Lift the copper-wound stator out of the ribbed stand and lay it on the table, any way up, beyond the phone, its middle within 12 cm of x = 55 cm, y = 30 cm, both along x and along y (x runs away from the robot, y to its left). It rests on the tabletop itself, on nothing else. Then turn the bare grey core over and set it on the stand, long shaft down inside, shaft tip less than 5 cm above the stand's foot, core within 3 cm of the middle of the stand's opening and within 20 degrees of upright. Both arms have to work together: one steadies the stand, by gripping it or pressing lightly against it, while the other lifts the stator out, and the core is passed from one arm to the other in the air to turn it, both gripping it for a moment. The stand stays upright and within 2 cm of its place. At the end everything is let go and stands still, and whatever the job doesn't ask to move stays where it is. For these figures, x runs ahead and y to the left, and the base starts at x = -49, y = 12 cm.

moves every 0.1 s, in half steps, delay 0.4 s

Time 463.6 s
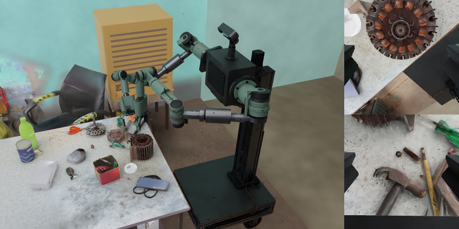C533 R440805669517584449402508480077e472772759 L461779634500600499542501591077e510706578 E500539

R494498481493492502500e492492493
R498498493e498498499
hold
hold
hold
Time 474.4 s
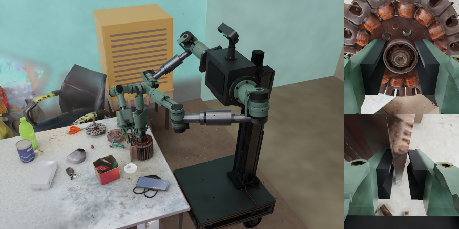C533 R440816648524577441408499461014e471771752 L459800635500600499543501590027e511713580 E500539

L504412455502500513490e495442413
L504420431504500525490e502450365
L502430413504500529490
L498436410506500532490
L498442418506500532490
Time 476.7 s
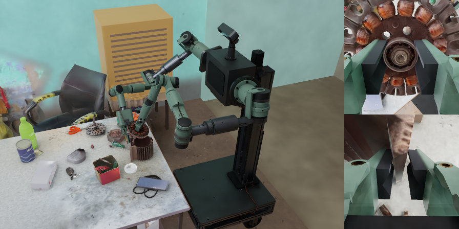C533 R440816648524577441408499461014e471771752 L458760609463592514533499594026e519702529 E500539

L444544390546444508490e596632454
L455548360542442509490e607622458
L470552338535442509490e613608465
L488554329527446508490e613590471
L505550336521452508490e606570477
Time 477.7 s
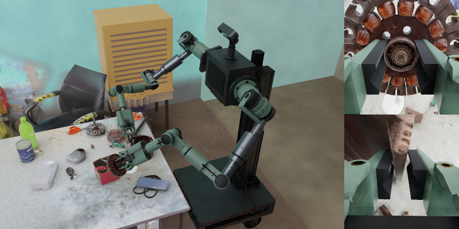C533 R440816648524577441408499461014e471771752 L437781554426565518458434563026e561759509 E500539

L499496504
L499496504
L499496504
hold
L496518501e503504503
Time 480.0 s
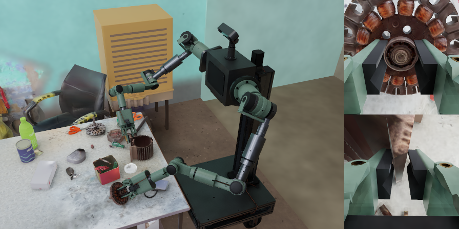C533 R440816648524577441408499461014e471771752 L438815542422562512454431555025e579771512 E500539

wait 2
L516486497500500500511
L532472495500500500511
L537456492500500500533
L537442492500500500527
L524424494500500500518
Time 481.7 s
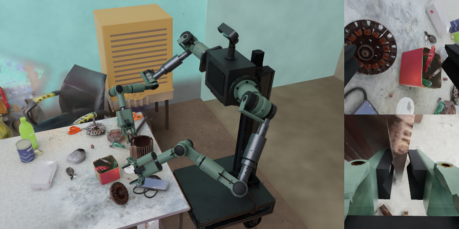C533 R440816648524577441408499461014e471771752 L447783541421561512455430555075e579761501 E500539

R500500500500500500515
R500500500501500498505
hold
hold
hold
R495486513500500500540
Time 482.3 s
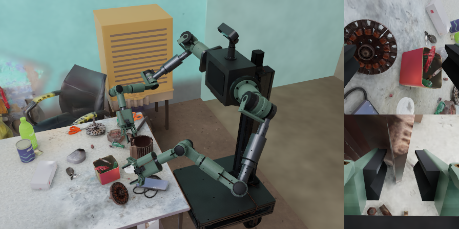C533 R440816648524577441408499461028e471771752 L447783541421561512455430555075e579761501 E500539

R491470524500500500540
R485448535500500500536
R481430540500500500517
R478418532500518500507
R478414524500534500500
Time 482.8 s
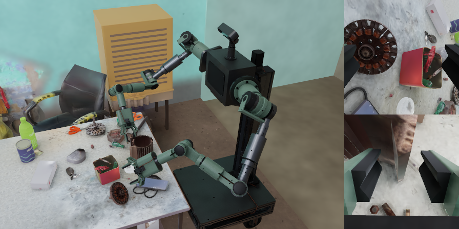C533 R440814649525577441408500461048e470770753 L447783541421561512455430555075e579761501 E500539

R470422530501534503500
R461428537501536503500
R475460523499520502500
R493492506
hold
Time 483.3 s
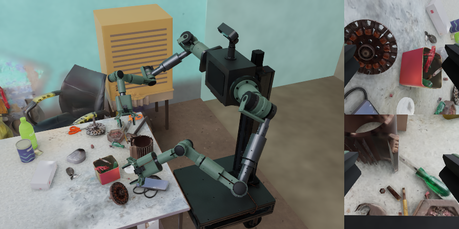C533 R435793657515577438403500477073e467767760 L447783541421561512455430555075e579761501 E500539

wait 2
R496506501501504498500e502502501
R484518503503514499500e508508501
R471532504504524499500e516516504
R459544508506534502500e524524504
R445552516506546502500e533530508
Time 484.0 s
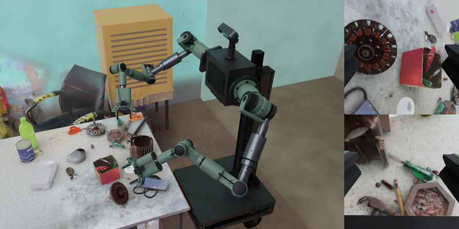C533 R430786662506577436400499490073e466766763 L447783541421561512455430555075e579761501 E500539

R438556524505552504500e539534510
R433554531502556507500e545536510
R430546540497560509500e551538512
R431536549493560512500e555538514
R433524554493556514500e555534514
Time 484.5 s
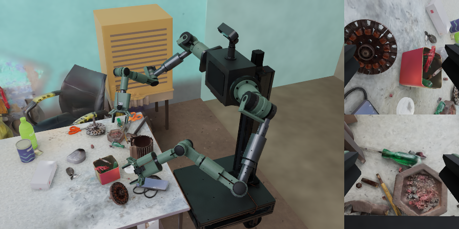C533 R419797664485580441403498523073e472772765 L447783541421561512455430555075e579761501 E500539

R441510557488554517500e555532514
R448498560484550520500e557530514
R457490559484544520500e555526514
R466480553484538520500e549522512
R477476547487530519500e543518509
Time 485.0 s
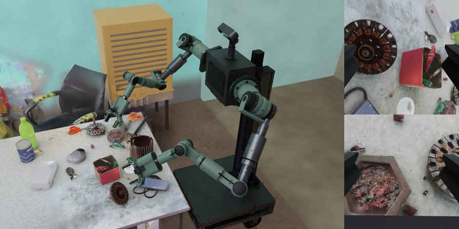C533 R402806675451574455427493568073e484780768 L447783541421561512455430555075e579761501 E500539

R484478539488522515500e537514509
R490482528490516511500e529510508
R496490518493508506500e517506506
R500496506e508502503
hold
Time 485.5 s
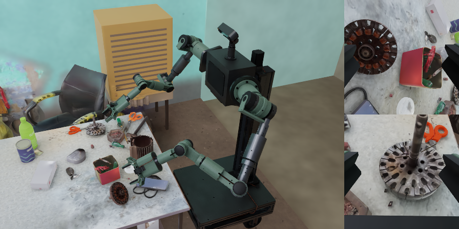C533 R390800691422555471463497593073e498787771 L447783541421561512455430555075e579761501 E500539

hold
hold
hold
R487508495e496500492
R455526488e483496481
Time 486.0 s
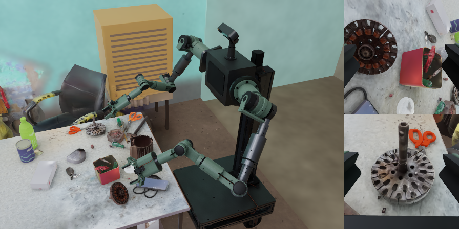C533 R389798694418550473469499595073e501788772 L447783541421561512455430555075e579761501 E500539

R427544480e468490471
R415552475e461486467
R427546480e465486468
R454530487e478490479
R481510493e491496490
R496500499
hold
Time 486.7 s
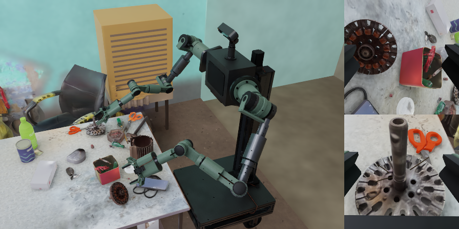C533 R373808690418550474469499595073e496787767 L447783541421561512455430555075e579761501 E500539

hold
hold
R500500500502500501460
R501500498502500501460
R500500500500500500460
R500500500500500500460
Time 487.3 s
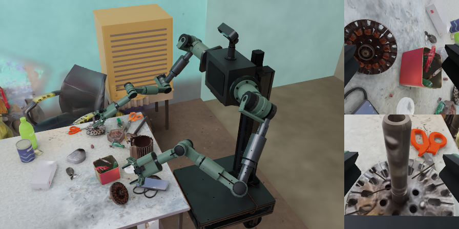C533 R369811689418550473469500595073e493786765 L447783541421561512455430555075e579761501 E500539

R500502500500500500474
R500500500498502499485
R500500500500500500485
R501502498500500500485
hold
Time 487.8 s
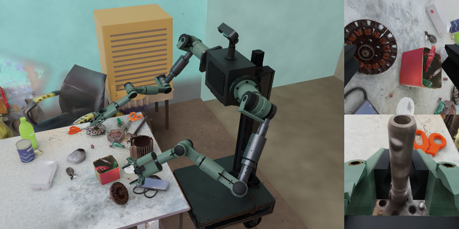C533 R369811689418550474468498595016e493786764 L447783541421561512455430555075e579761501 E500539

hold
hold
hold
R500490500
R500480500
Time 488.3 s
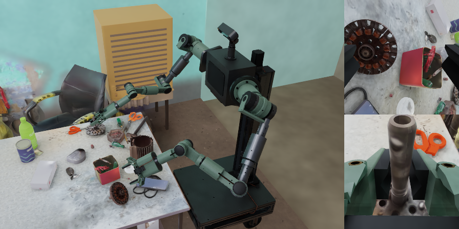C533 R369811689418550474469498595016e493786764 L447783541421561512455430555075e579761501 E500539

R502444501
R503406497
R508388490501492504490
R517392487501484503490
R529400485500474500490
R536400483499466502490
R550408480499464502490
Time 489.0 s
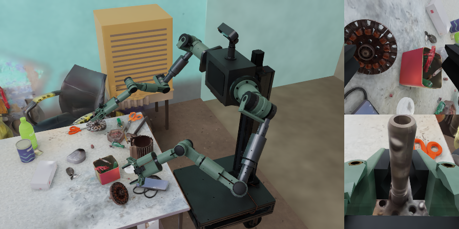C533 R372799688419552473468499595016e490784764 L447783541421561512455430555075e579761501 E500539

R561414478499464502490
R571424475499464502490
R577430477499464502490
R543460488499480502490
R507488498
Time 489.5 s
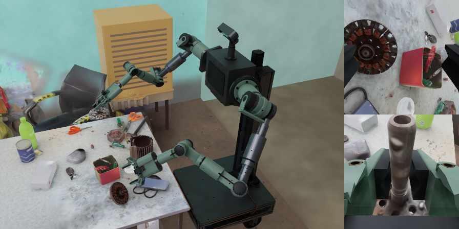C533 R383774683430552451442499582016e479776774 L447783541421561512455430555075e579761501 E500539

R497496501
R498496499
R498496499
R498496499
R498496499
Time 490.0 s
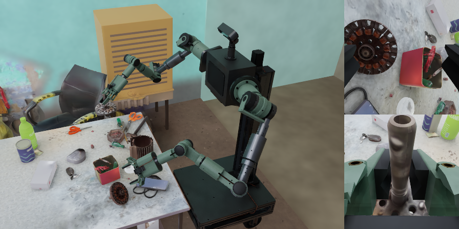C533 R395764679441552439428499569016e475772780 L447783541421561512455430555075e579761501 E500539

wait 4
R501502496501498498490e499500496
R506512483504494495490e495500485
R514522467507486494490e491498471
R525530449508476490490e487498459
R538532435510470489490e483494447
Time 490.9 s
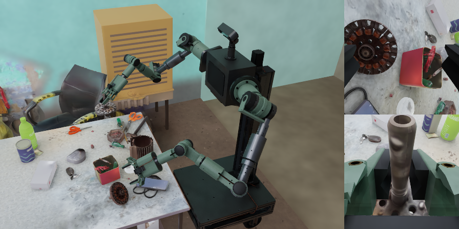C533 R395763679441552438428499569016e475772779 L447783541421561512455430555075e579761501 E500539

R551530423511462487490e481490436
R566524411509454486490e478486426
R584514405506448489490e479482422
R599502402502442490490e481478418
R610490404499438491490e482472415
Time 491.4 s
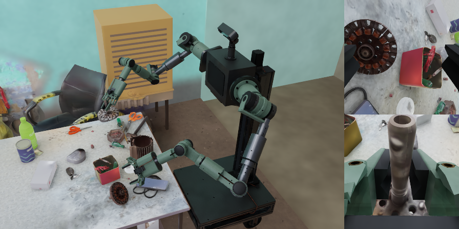C533 R401770667458561433415499552016e471770769 L447784541421561512455430555075e579761501 E500539

R618476411496436492490e482468415
R622464421491434495490e486464416
R622456434487436495490e490464422
R615450446486440497490e494464430
R604450459484446496490e496464435
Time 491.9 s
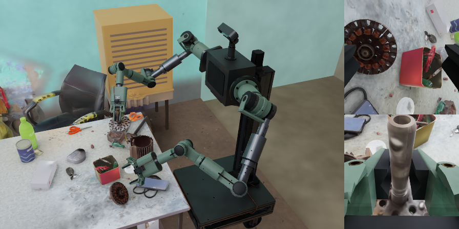C533 R426772643503566425400505500016e466765748 L447784541421561512455430555075e579761501 E500539

R592452470484454498490e500470447
R575458481486462497490e501476458
R555466488490472498490e501480468
R532480495494484500490e502490482
R513492498496494499490e502498494
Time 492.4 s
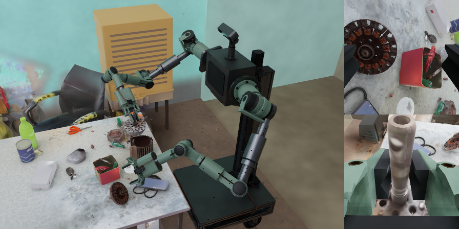C533 R456761628546556432416504446016e464755729 L447784541421561512455430555075e579761501 E500539

hold
hold
hold
hold
L499498502e498498499
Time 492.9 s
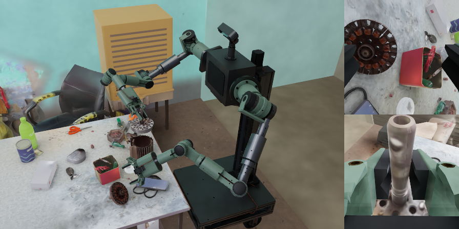C533 R465755626558552437426500432016e464752723 L447784541421561512455430555075e579761501 E500539

L492496510501502503500e496496499
L484492522502504505500e492494497
L478488532504506508500e491492497
L472484541507508511500e489488496
L469480550508510514500e488486493
L468480559510512514500e483484494
L470480566512512515500e481482493
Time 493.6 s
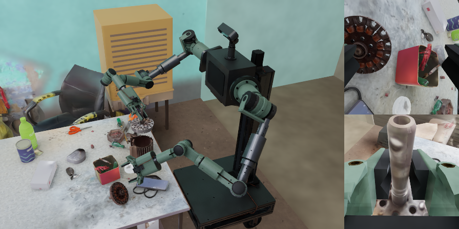C533 R465755626558551437426500432016e464752723 L445783545420559515457428555075e578760501 E500539

L471476573512514515500e479478492
L476478577512518515500e477476492
L484478579514520514500e477476492
L492480580517520512500e479476492
L498482580517522512500e479474492
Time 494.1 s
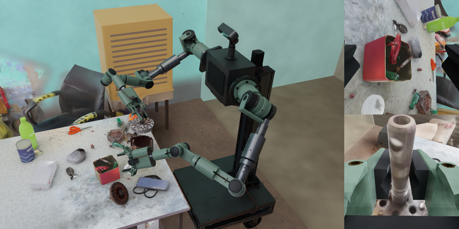C533 R466755626558551437427500432016e464752723 L436778560416546529473418551075e574756499 E500539

L508486577517524511500e479474492
L518486575518524509500e479474492
L526490569517524506500e479472492
L534492564517526506500e481472493
L541496556518528504500e481472493
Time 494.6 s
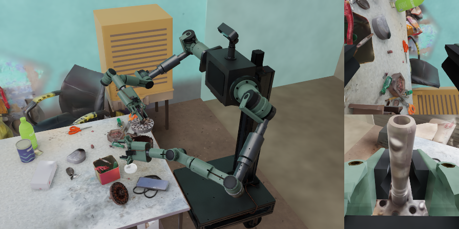C533 R466755626558551437427500432016e464752723 L434772582419529551493409541075e568750497 E500539

L549498548520526499500e483474494
L551498540515526499500e485476495
L554498532516526497500e487476495
L556500522513524498500e487478495
L556502516512522496500e489480494
